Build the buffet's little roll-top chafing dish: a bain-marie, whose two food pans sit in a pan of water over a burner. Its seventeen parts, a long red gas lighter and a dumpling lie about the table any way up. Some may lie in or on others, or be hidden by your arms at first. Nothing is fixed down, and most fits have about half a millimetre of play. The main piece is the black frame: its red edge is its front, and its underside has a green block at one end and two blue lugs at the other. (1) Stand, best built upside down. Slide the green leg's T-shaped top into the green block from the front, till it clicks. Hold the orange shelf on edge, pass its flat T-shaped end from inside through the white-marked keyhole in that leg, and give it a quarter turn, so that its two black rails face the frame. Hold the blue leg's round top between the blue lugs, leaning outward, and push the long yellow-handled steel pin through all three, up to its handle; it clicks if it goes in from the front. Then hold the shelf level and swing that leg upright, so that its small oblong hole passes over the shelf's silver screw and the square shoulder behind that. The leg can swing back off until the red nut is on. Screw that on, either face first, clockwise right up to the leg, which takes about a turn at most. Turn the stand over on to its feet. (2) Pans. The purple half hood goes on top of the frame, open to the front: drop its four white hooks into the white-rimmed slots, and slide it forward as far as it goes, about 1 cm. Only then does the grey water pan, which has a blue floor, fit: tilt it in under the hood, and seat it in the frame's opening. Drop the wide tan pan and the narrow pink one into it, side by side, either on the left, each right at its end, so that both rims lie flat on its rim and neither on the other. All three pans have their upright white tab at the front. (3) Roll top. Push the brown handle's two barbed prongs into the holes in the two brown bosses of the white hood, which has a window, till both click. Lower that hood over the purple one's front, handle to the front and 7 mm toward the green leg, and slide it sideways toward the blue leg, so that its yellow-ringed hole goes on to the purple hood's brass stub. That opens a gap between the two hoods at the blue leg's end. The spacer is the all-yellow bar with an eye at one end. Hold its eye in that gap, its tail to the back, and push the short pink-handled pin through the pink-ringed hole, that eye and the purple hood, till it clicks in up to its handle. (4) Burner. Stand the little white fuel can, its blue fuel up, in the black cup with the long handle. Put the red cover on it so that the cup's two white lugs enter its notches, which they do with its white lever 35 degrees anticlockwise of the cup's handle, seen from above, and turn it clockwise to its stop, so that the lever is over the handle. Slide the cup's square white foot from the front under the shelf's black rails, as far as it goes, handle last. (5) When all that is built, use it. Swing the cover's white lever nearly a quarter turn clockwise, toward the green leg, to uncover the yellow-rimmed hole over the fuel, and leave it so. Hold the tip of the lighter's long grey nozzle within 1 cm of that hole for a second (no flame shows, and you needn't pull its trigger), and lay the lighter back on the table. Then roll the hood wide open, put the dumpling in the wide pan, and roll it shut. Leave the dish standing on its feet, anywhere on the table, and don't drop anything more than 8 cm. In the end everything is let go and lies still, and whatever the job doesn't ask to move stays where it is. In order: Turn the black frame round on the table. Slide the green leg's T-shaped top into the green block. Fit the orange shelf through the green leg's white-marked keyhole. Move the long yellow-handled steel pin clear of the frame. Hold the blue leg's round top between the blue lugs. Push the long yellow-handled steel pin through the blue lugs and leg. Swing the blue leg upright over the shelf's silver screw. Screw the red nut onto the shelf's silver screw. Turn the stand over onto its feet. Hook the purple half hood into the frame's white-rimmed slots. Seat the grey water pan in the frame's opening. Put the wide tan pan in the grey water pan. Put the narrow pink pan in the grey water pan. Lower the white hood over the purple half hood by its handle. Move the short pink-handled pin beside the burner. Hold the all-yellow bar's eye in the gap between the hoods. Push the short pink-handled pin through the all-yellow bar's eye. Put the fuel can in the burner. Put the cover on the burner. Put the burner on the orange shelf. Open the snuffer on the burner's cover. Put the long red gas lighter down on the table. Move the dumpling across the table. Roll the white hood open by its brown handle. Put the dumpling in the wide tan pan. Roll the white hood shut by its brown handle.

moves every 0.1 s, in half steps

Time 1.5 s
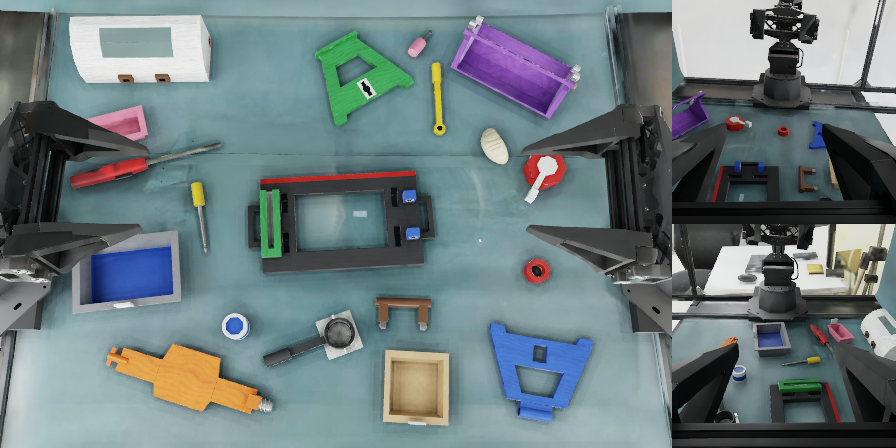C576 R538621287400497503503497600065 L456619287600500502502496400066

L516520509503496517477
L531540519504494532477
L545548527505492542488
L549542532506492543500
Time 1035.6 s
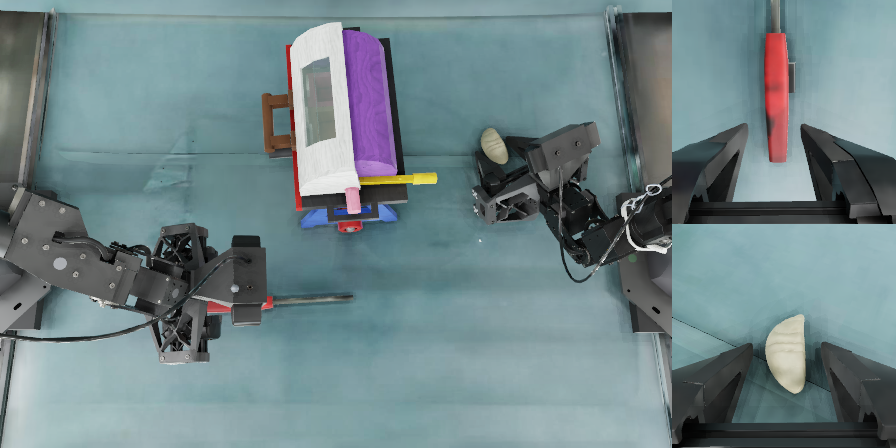C576 R553695329462548579590501543046 L462684271524597503503503400036

R494500501
R494500501
R496500502
R496500502
R496500502
hold
hold
hold
R496500502
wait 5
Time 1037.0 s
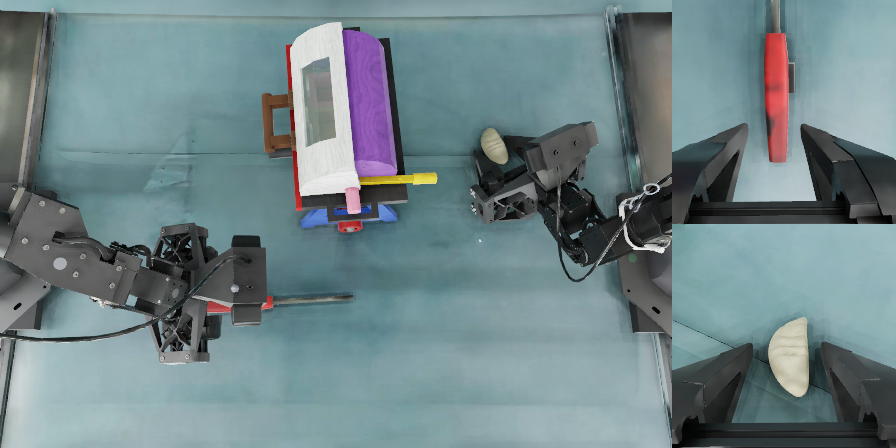C576 R552695329462548579590502543046 L462684271524597503503503400036

R500500500501500498473
R500500500501500498473
R500500500501500498484
hold
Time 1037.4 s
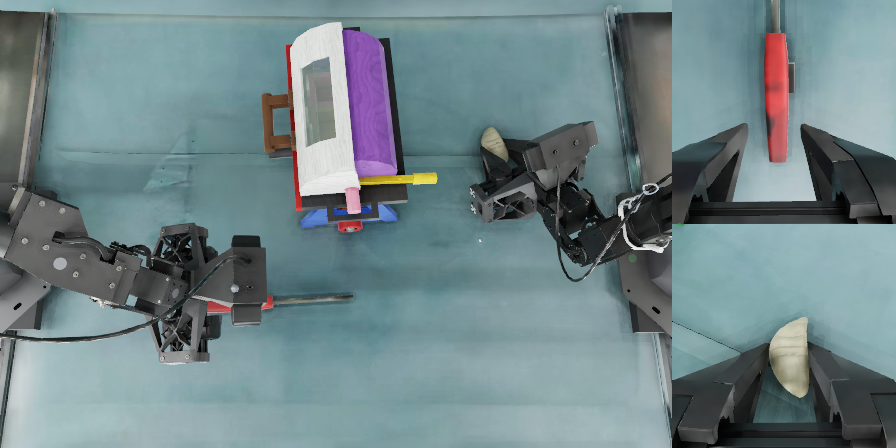C576 R552695329462548579591502542022 L462684271524597503503503400036

hold
hold
R501500498501498498506
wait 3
R501480498
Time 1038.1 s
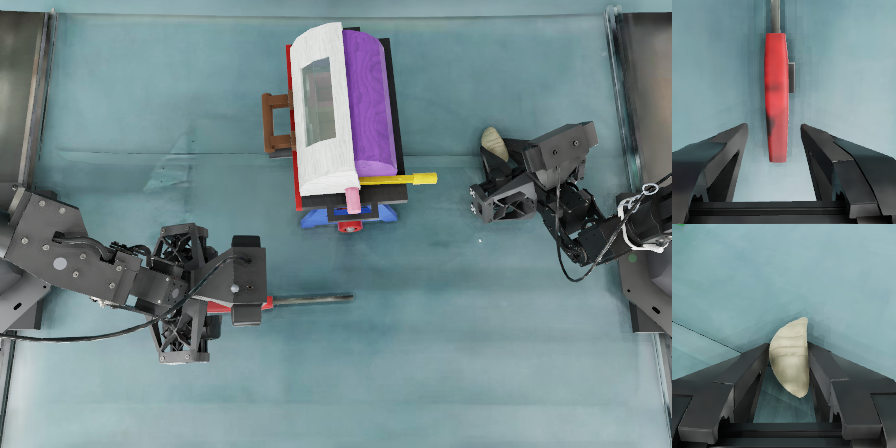C576 R552695329462548579591501542022 L462684271524597503503503400036

R501458498
R493440483499490502500
R488436465498480503500
R479446443499468502500
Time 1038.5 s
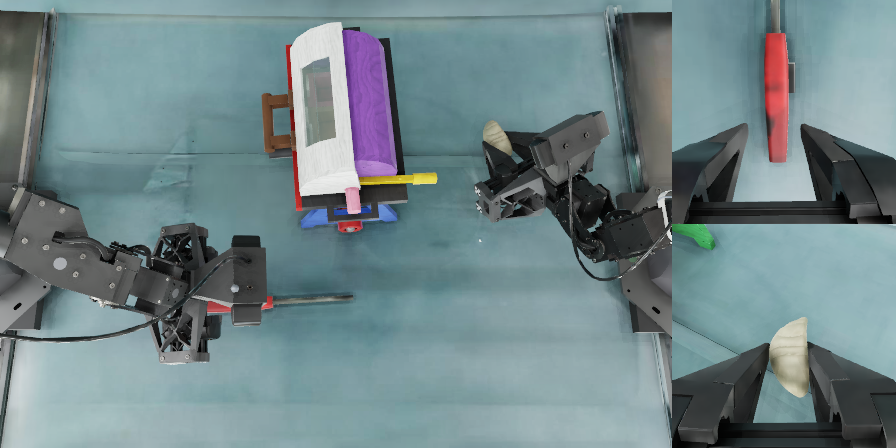C576 R550686327458547578588500547022 L462684271524597503503503400036

R473458430499462502500
R480476445497472500500
R480482442497470500500
R475482434498466499500
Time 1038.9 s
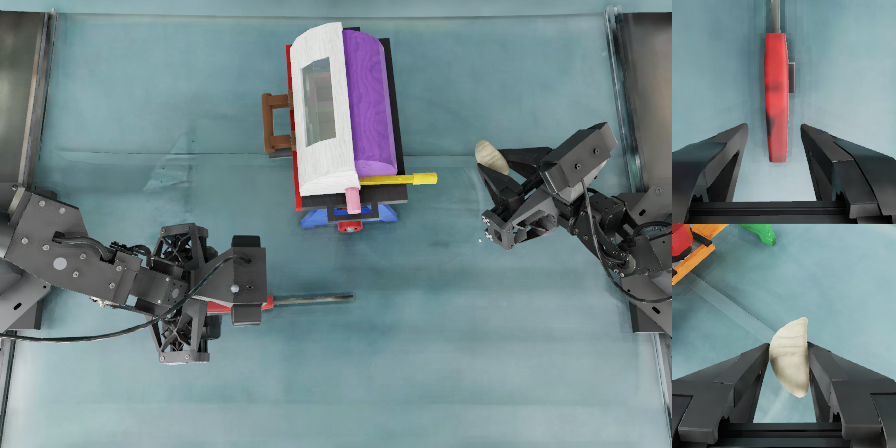C576 R545679316442547567576501565022 L462684271524597503503503400036

R479486443500472500500
R476488440500470500500
R474490433500466500500
R477494442500470500500
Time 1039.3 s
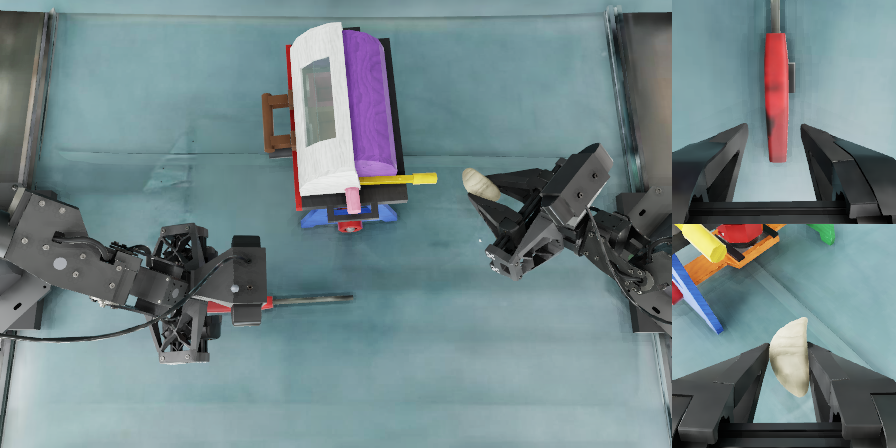C576 R541677307432546557565502576022 L462684271524597503503503400036

R474496436500468500500
R472496429500466500500
R475496438500470500500
R470496435500468500500
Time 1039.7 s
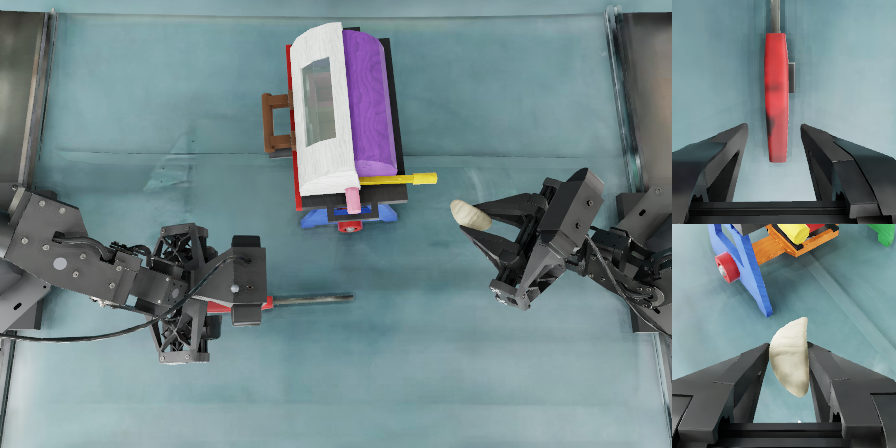C576 R537677296424547545551501586022 L462684271524597503503503400036

R464496426500464503500
R469498437500470503500
R468504431499470502500
R465506424499466502500
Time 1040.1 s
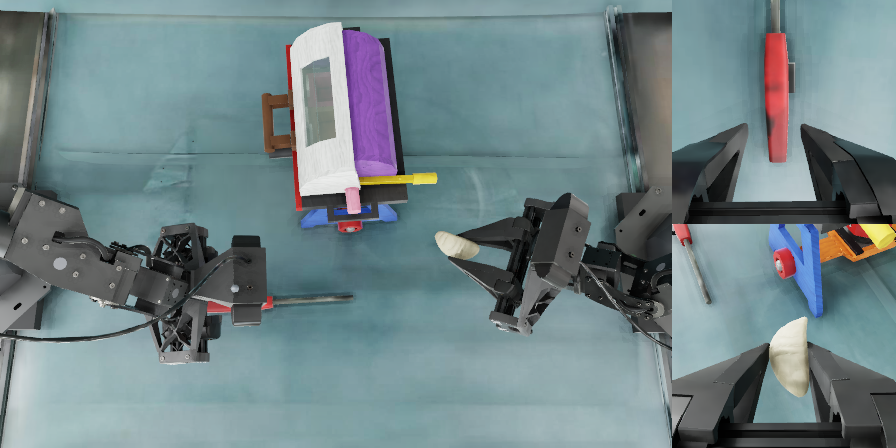C576 R533677287417546531536500593022 L462684271524597503503503400036

R470506435499470502500
R471512433499468502500
R467516428499466502500
R472514439500472500500
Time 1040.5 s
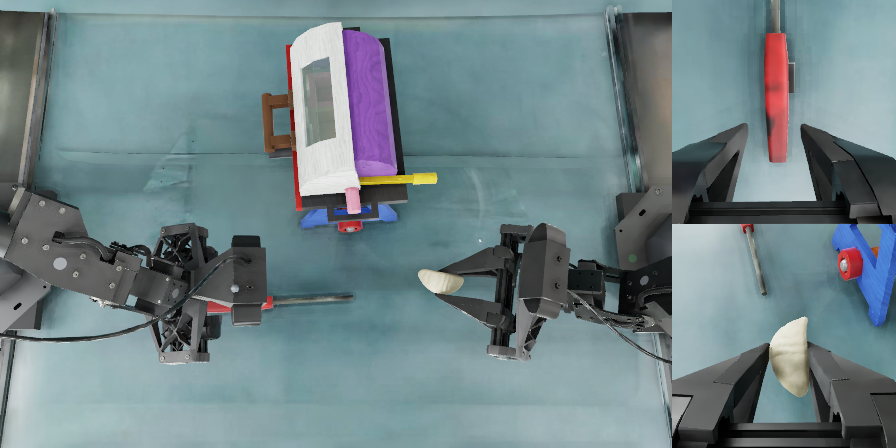C576 R527680274412546514516501599022 L462684271524597503503503400036

R478522448500476500500
R482528456499478502500
R483528461499480502500
R485520470500484503500
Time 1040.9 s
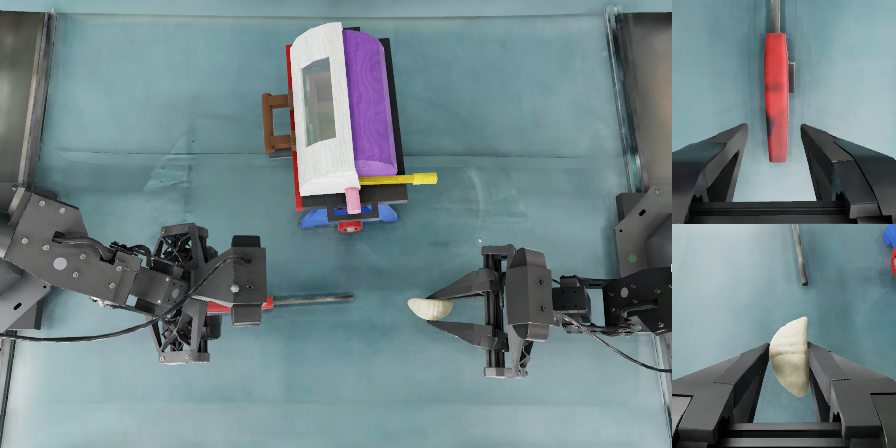C576 R525685267412547502503501600022 L462684271524597503503503400036

R490518483500492503500
R491516491
R494514498
R492512497
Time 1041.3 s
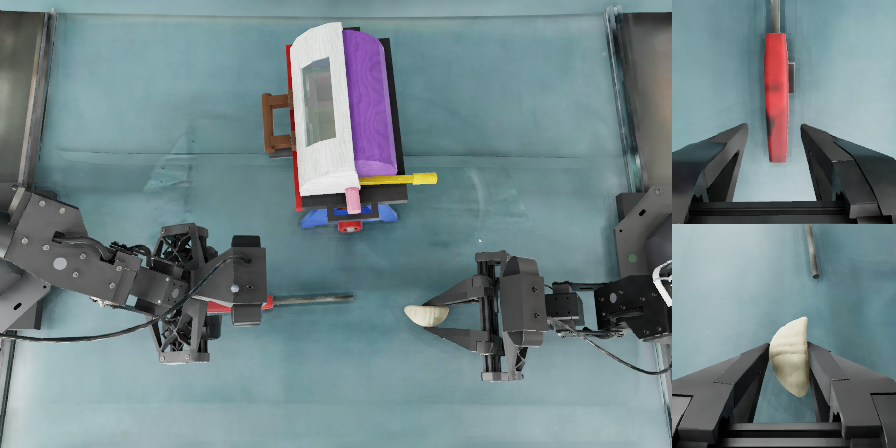C576 R525689266411547501501500600022 L462684271524597503503503400036

R494512498
R495512497
R494510498
R494504498
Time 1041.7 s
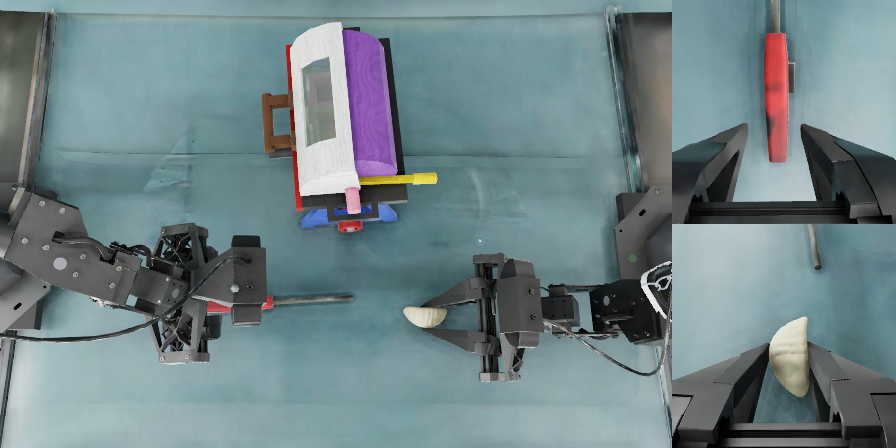C576 R525692266411546501501500600022 L462684271524597503503503400036

R494498498
R495496497
R495496497
R496496499
R496496499
R496496499
R497496498
R497496498
R497496498
R496496499
R496496499
R497496498
R494502498
R494508498
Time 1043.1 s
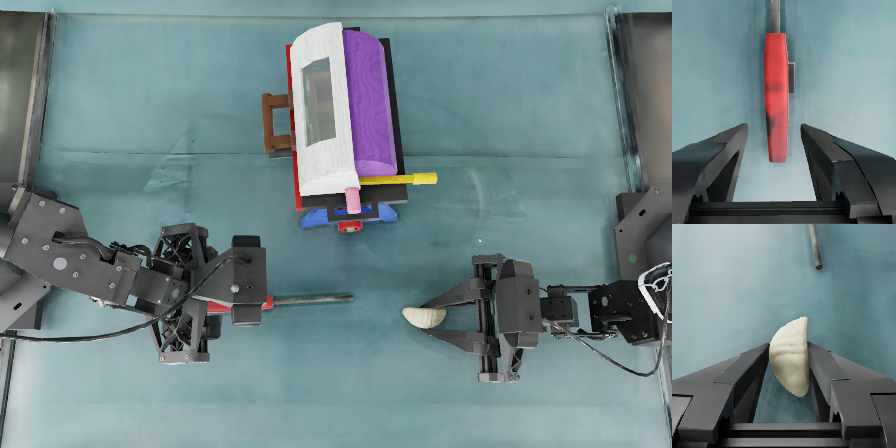C576 R525692266411546501501500600022 L462684271524597503503503400036

R494508498
R496508499
R496510499
R496506499
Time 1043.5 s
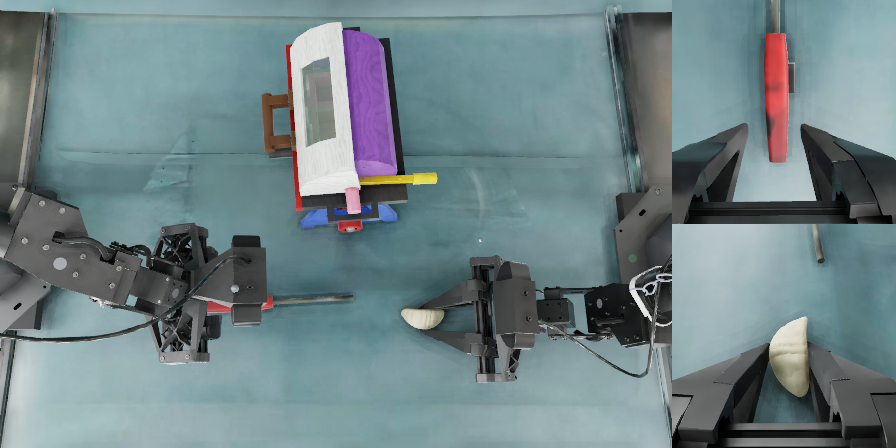C576 R524694266411546501501500600022 L462684271524597503503503400036

R496502499
R496498499
R496498499
R496498499
R496498499
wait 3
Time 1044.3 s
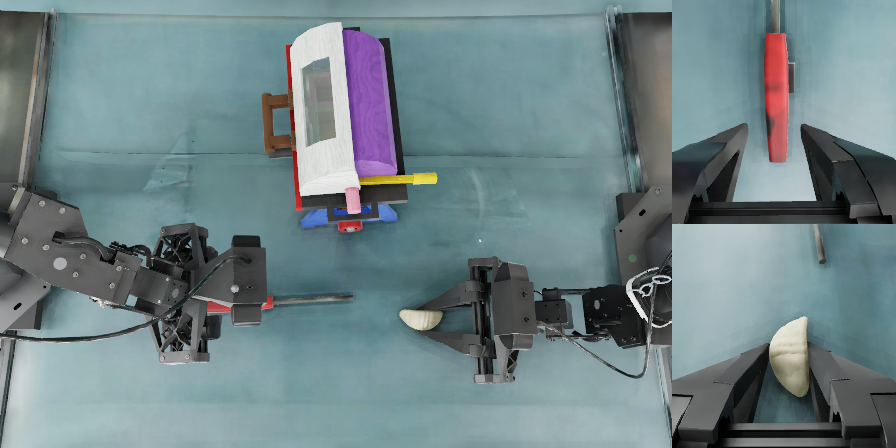C576 R524694265411546500501501600022 L462684271524597503503503400036

hold
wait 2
R502500501499500502523
R502500501499500502523
R502500501500500500514
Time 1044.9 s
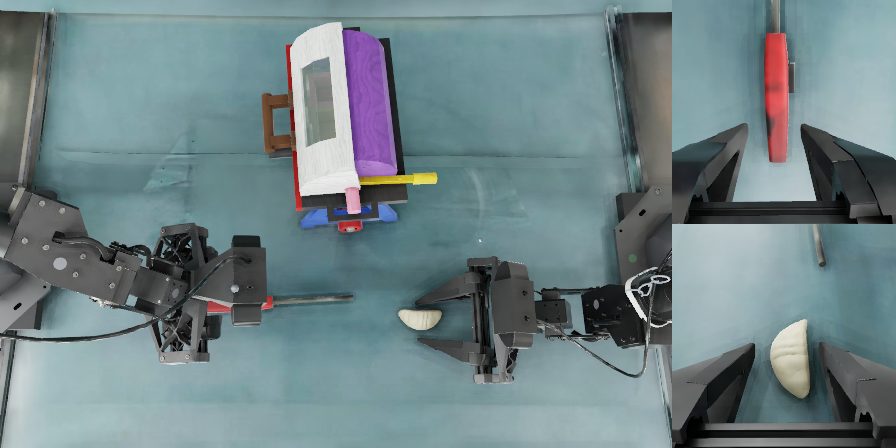C576 R523694265411545500501502600043 L462684271524597503503503400036

hold
hold
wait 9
R517490500 L505490518491490496494
R534480500 L505482535479478492494
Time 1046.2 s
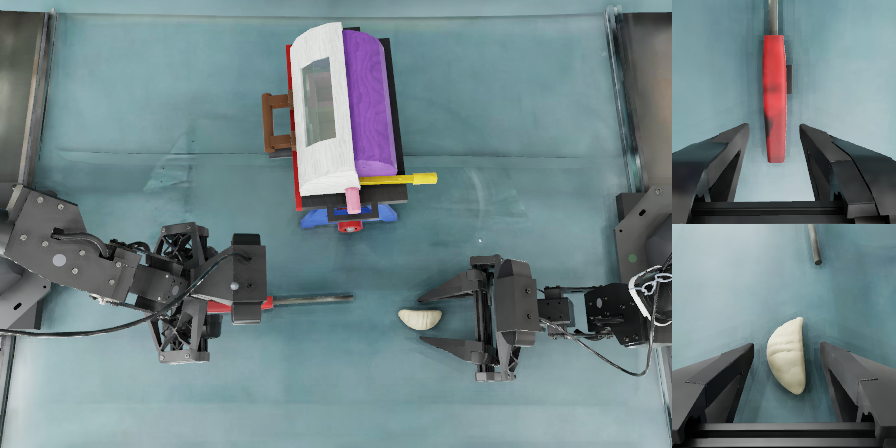C576 R525693266411545501502501600044 L463683272525597500504499400033

R548476497 L503474551471468489500
R552476492 L499474558470466491500
R535486492 L497476554470466491500
R516496494 L496476551468466490500
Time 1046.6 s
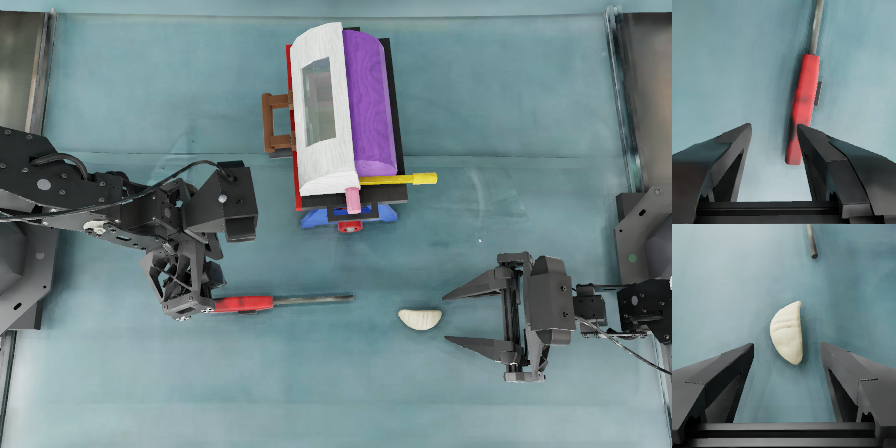C576 R531689266411545501502502600044 L464678280531594490519483403031

R507502497 L498476552467466491500
R505504496 L498476552467466491500
R503504495 L494476550466466493500
R504504498 L497474549467466491500
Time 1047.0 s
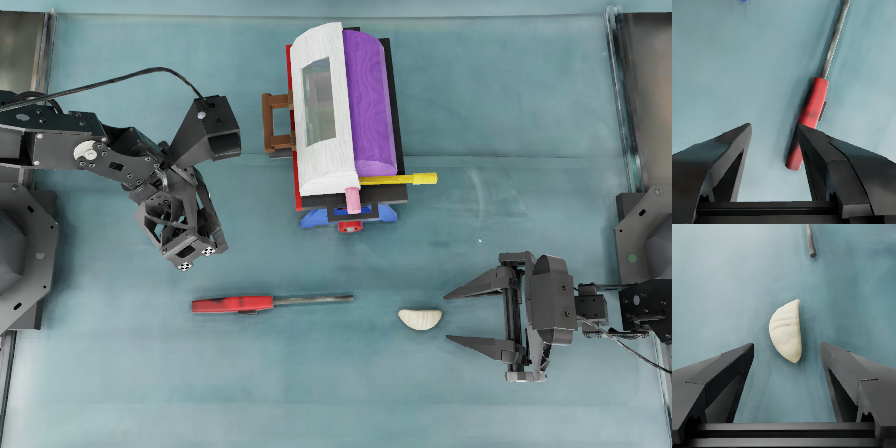C576 R532689266411545501502502600044 L464672291542588479537462415031

R503502495 L497476549467466491500
R503502495 L498476548467468491500
R503504495 L498476548467468491500
R503504495 L500476549465468490500
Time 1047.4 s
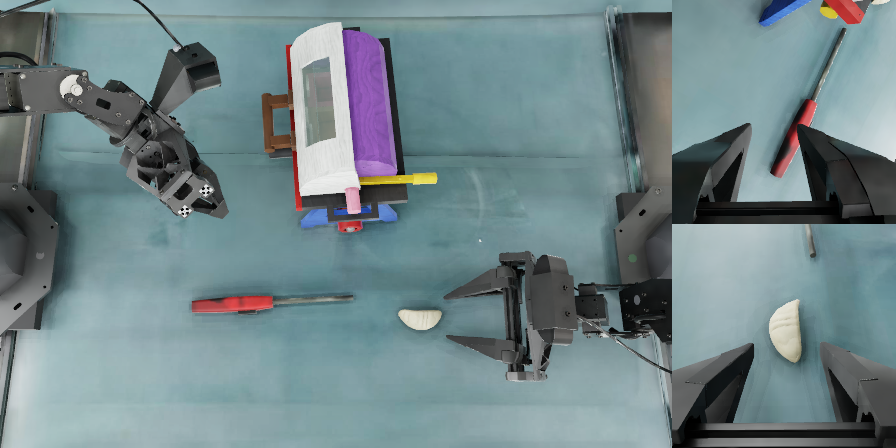C576 R532689266411545501502502600044 L464667300551581471549445432031

R503504495 L504474549465470490500
R503504495 L508472552465470490500
R503504495 L512472552468470490500
R503504495 L514472554468470490500
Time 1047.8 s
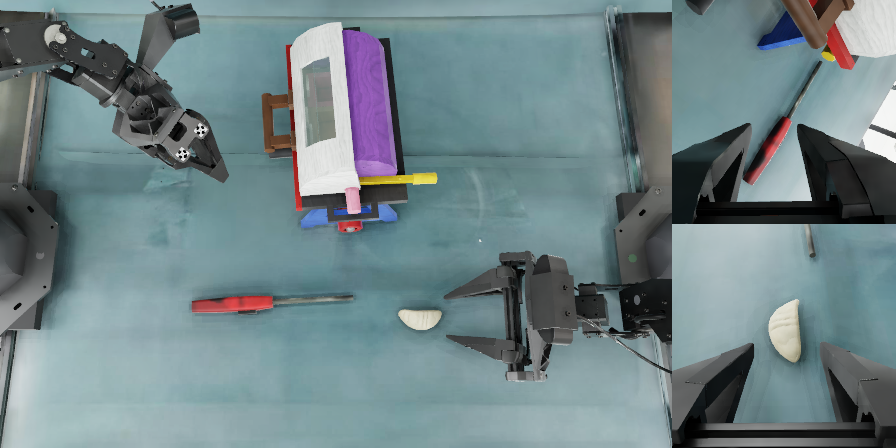C576 R532689266411545501502502600044 L465663308561572467556431454031

R503504495 L518472554468470487500
R503504495 L520474555466468489500
R503504495 L515482538477478491500
R503504495 L518484534480482493500
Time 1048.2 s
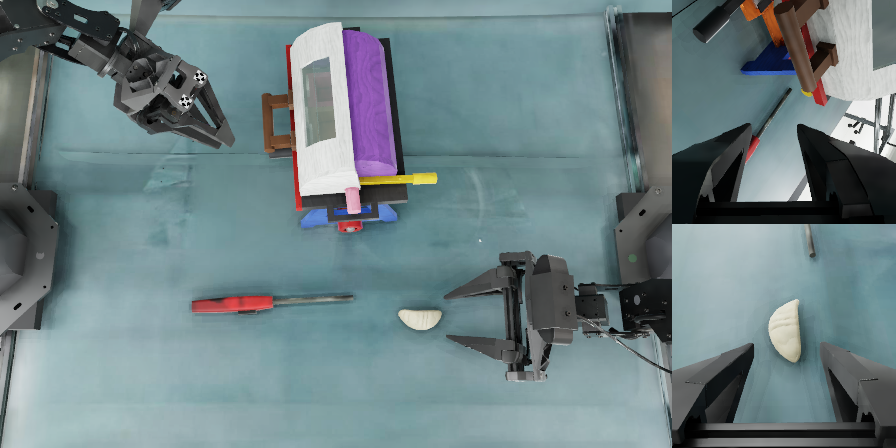C576 R532689266411545501502502600044 L467659316570563467557422474031

R503504495 L519486533479482492500
R503504495 L519486535479480492500
R503504495 L515490528485486494500
R502504497 L515492520486488495500
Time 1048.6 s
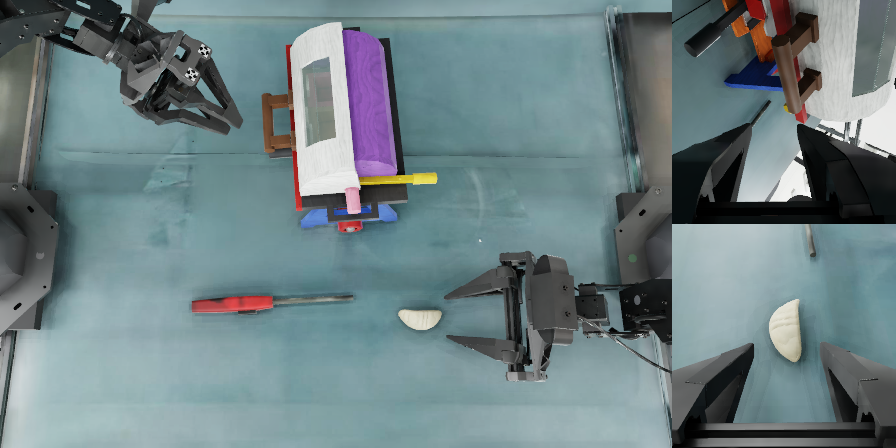C576 R532689266411545501502502600044 L469658320575558468557419485031

R502504497 L516492519489488495500
R502502497 L516494519489488495500
R502504497 L517496521489488495500
R502504497 L517496521486490495500
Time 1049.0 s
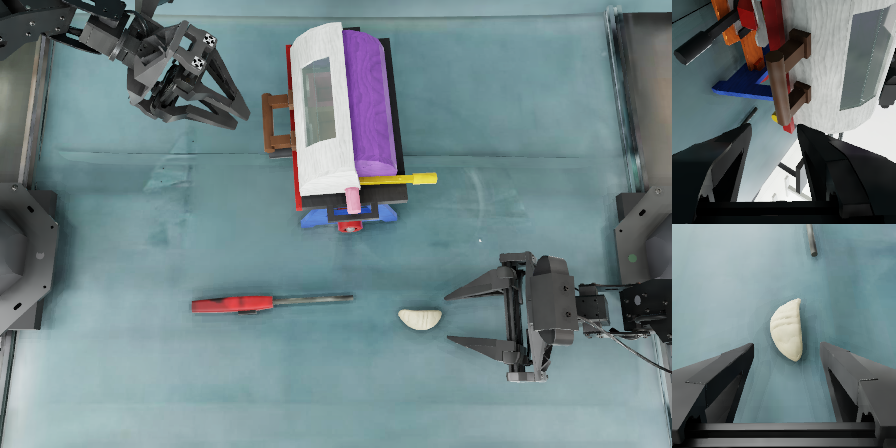C576 R532689266411545501502502600044 L471657322578554469555417494031

R502502497 L517496521486488495500
R502502497 L515494518491490496500
R501504498 L508494513495494497500
L506496509
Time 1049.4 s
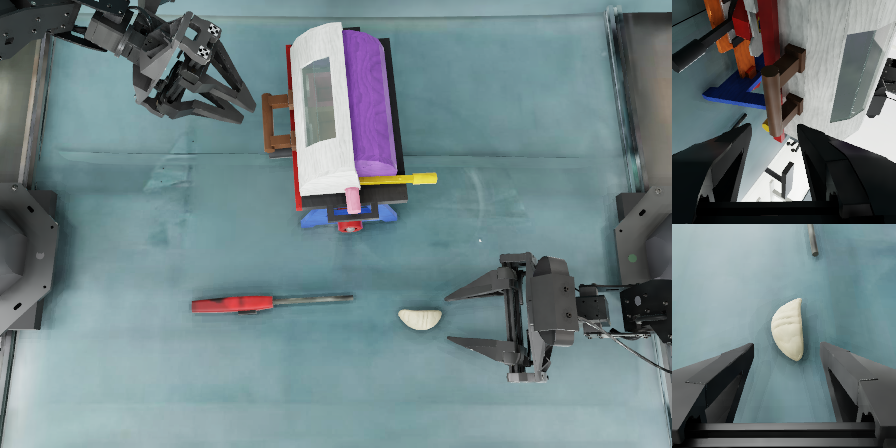C576 R532689266411545501501502600044 L473657324580552470554416499031

L505498506
L504498505
L504498505
L504498505
L503496507
L503498507
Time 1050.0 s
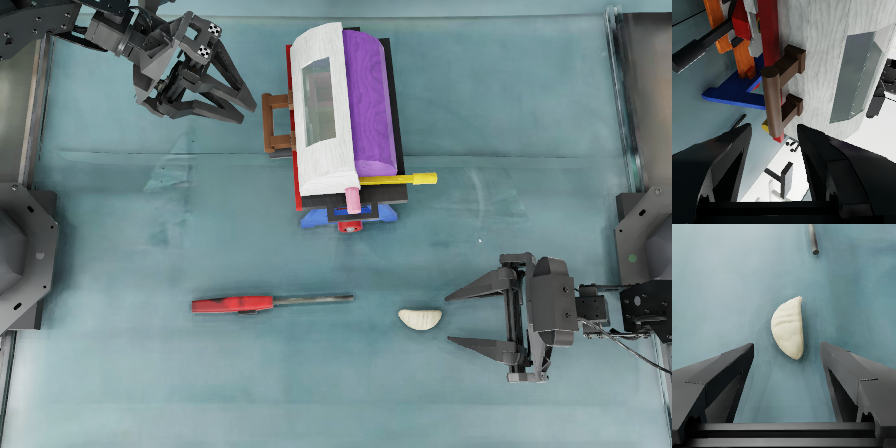C576 R532690266411545501501501600044 L473657324580552470554416499031

L504496508
L504498508
L504496505
L503496507
L504496505
L504496505
L513504502
L522510500
L520508499
L522506496
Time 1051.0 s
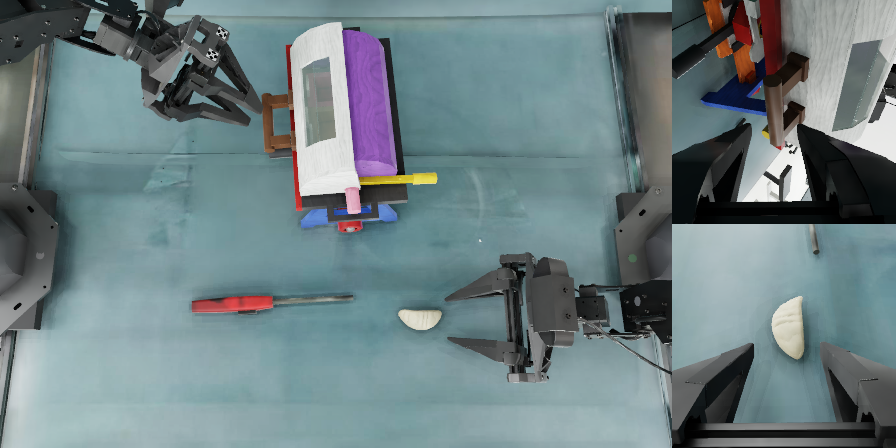C576 R532690266411545500501501600044 L475659324580552470555416500031

L521506498
L521508498
L516504499
L516502499
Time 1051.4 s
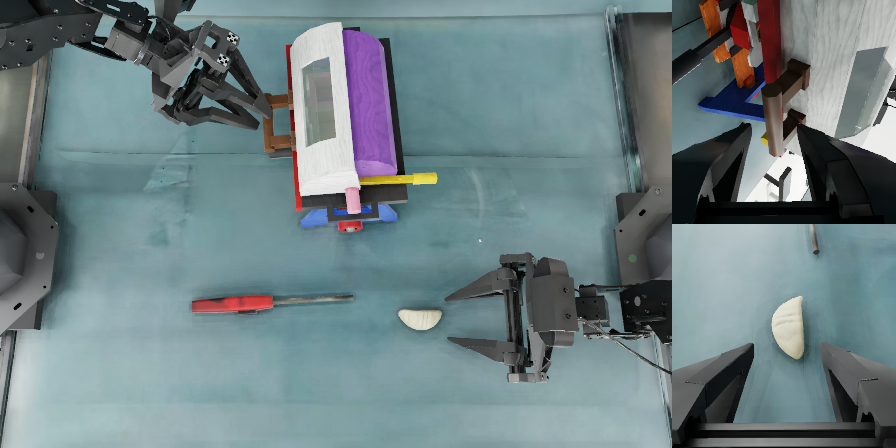C576 R532690266411545500501501600044 L477660323580552470555416500031

L518504498
L519504497
L521506495
L514502500
